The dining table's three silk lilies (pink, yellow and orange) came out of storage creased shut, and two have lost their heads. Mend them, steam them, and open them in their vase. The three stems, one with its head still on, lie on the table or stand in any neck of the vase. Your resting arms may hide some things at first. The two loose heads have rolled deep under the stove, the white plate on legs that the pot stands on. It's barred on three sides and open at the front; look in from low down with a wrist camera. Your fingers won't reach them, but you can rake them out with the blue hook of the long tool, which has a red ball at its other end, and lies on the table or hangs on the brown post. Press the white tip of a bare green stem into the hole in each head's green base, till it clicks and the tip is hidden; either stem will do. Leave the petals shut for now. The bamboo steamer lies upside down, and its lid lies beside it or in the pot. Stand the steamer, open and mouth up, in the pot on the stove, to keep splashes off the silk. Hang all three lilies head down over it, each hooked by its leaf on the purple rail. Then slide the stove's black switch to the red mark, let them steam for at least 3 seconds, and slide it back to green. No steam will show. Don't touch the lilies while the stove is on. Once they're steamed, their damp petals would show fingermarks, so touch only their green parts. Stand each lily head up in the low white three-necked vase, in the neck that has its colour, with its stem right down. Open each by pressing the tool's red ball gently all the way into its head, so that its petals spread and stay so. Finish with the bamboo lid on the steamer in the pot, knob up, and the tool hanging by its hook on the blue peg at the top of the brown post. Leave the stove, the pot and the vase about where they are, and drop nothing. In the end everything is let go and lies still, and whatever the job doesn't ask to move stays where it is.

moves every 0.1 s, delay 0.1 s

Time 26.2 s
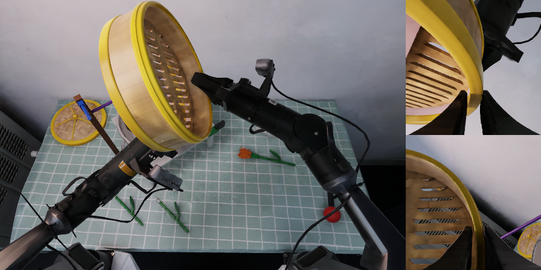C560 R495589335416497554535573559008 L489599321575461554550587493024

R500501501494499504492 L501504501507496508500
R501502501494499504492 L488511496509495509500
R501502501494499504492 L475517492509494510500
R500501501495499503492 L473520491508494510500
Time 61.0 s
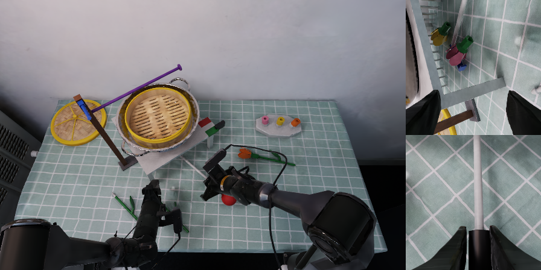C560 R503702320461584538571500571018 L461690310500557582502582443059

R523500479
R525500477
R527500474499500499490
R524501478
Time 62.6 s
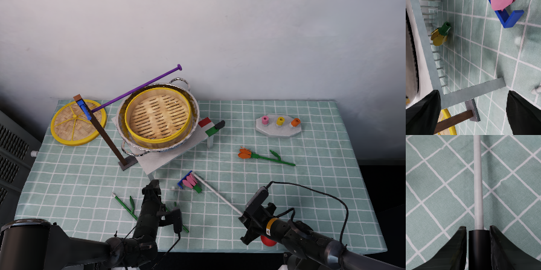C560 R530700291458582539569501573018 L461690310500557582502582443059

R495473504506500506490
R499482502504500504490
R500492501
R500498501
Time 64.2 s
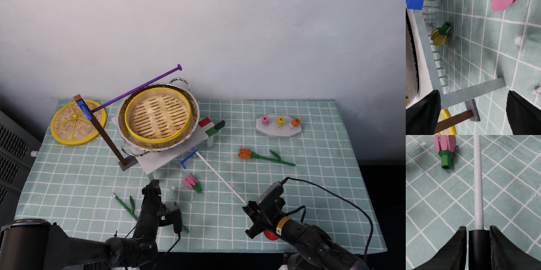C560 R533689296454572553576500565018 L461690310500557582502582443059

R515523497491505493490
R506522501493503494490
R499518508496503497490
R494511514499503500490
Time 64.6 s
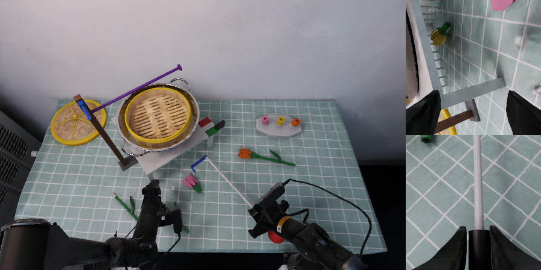C560 R538696295463580547579500561018 L461690310500557582502582443059

R486502524502502502490
R479496531503502502490
R479493531503502503490
R477491531503501503490
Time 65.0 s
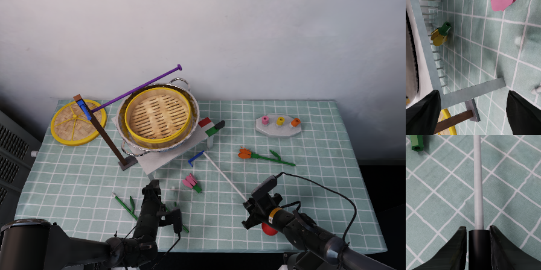C560 R534697302464580548580500560018 L461690310500557582502582443059

R478492529502501503490
R478492529502501503490
R482494523502501503490
R485498518
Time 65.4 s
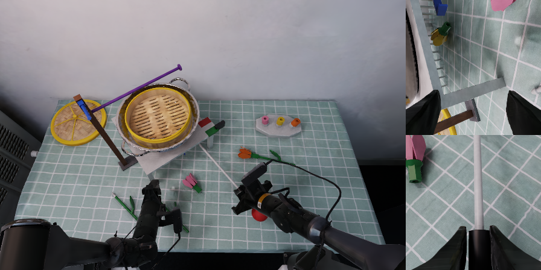C560 R527695312463578550580500560018 L461690310500557582502582443059

R488500515
R489501514
R490501512500499500490
R491501510
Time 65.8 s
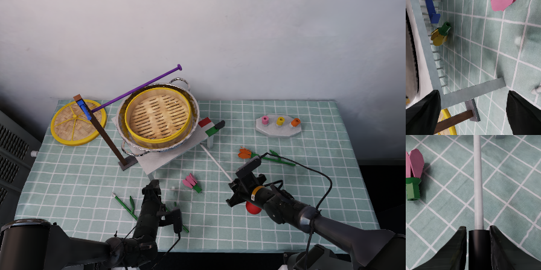C560 R523695317463578550581500559018 L461690310500557582502582443059

R492501508
R493502507
R494502507
R494502507
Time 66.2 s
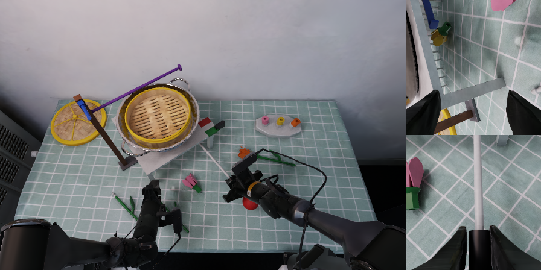C560 R521695319463578550580500560018 L461690310500557582502582443059

R496501504
R497501502
R498501501
R499502501
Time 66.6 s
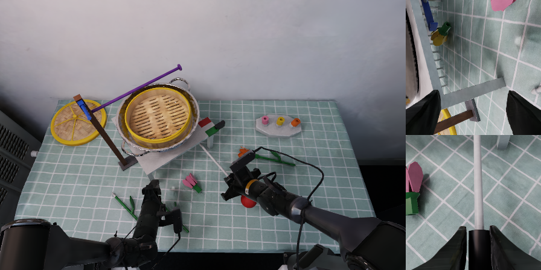C560 R520695321463578550580500560018 L461690310500557582502582443059

R499502500
hold
hold
hold
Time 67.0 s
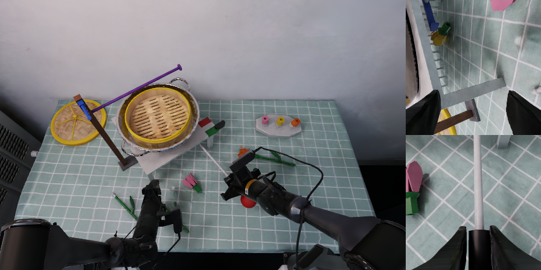C560 R520695321463578550580500560018 L461690310500557582502582443059

hold
hold
hold
hold
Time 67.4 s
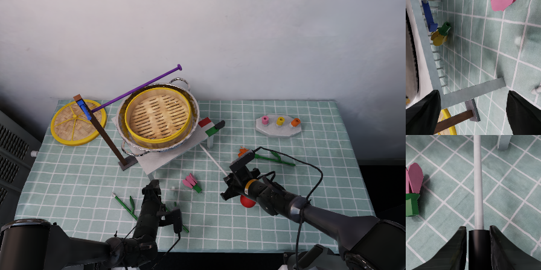C560 R520695321462578550580500560018 L461690310500557582502582443059

R491500511
R481500523
R482498522501500501490
R480499524
R478501526501500501490
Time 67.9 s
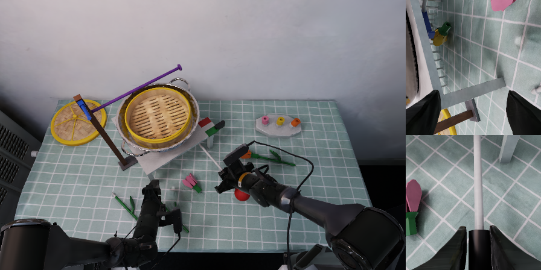C560 R515695327462578550580500560018 L461690310500557582502582443059

R482500522
R480499524502500501490
R477499528502500501490
R481499523
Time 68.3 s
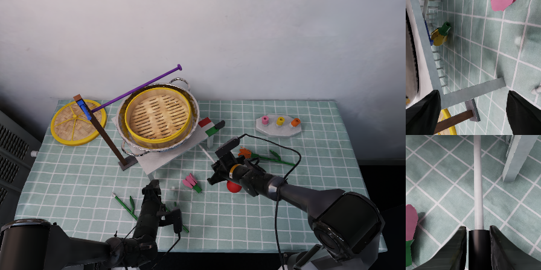C560 R508697335461577551580500560018 L461690310500557582502582443059

R482499522502500501490
R484501519
R484501519502500501490
R487500516
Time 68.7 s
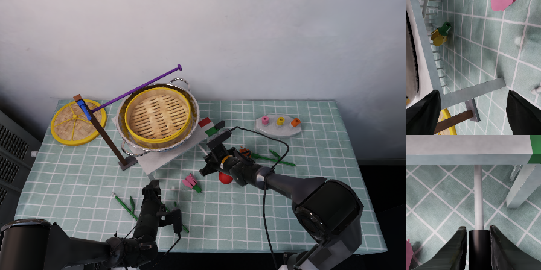C560 R502698342460576552580500560018 L461690310500557582502582443059

R492503510499500499490
R495505507497500498490
R497507503496500496490
R499507501496500496490
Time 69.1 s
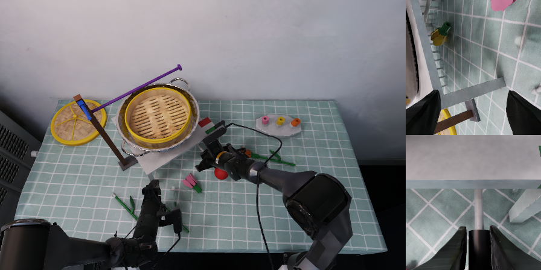C560 R499699346461576552580500560018 L461690310500557582502582443059

R500508500495500496490
R500507500495500496490
R501508500495500496490
R501506500495500496490
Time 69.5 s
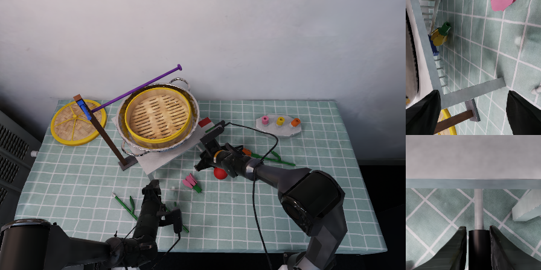C560 R499702346463580548579500561018 L461690310500557582502582443059

R501503500497500497490
hold
hold
hold
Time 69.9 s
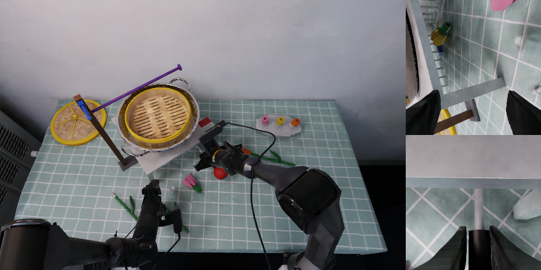C560 R499704347465582546579500561018 L461690310500557582502582443059

hold
hold
hold
hold
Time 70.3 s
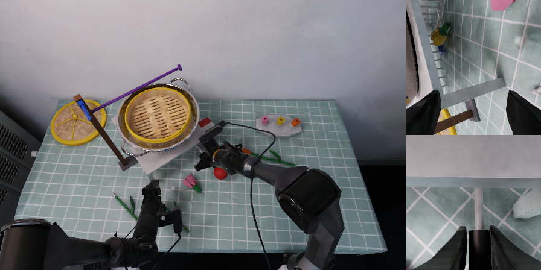C560 R499704346466582545579500561018 L461690310500557582502582443059

hold
R510497488499500500490
R520495477498501499490
R518496479
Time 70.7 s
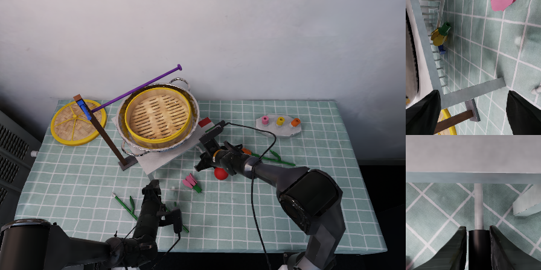C560 R501703343466583544580500561018 L461690310500557582502582443059

R520497477498501499490
R524498473498500498490
R519499478
R521499476498500499490
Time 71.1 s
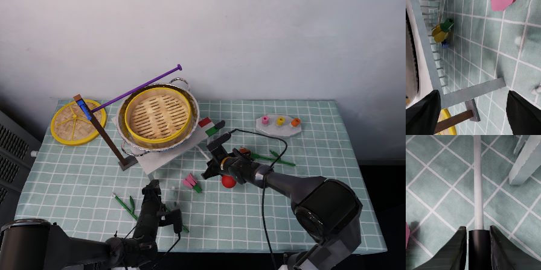C560 R507701337467584543580500560018 L461690310500557582502582443059

R524498473498501499490
R520499478
R522500477
R526500473499501499490
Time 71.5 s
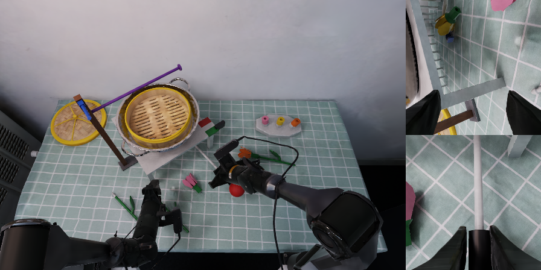C560 R512700329468585542580500561018 L461690310500557582502582443059

R522501479
R523501479499501499490
R526500475
R522501480
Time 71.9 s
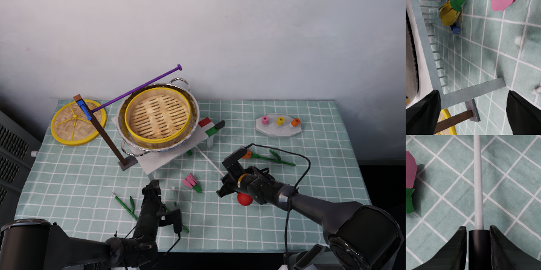C560 R519699321469586541580500560018 L461690310500557582502582443059

R524503478499502499490
R527503474
R522503479
R524505477499503500490
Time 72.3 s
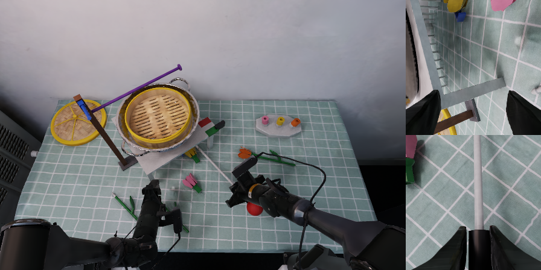C560 R525699313469586541580500560018 L461690310500557582502582443059

R527505474500503500490
R522505479
R523506478500503500490
R527507475501504501490
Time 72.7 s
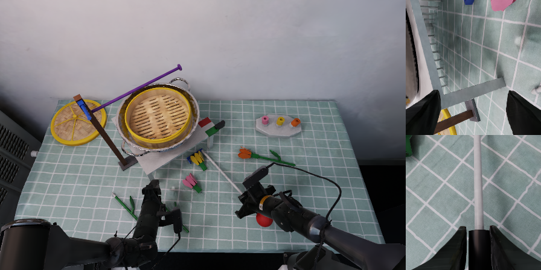C560 R532699306470586542581500558018 L461690310500557582502582443059

R522507479501503500490
R523509478501503500490
R522509479502504501490
R521509480501503501490
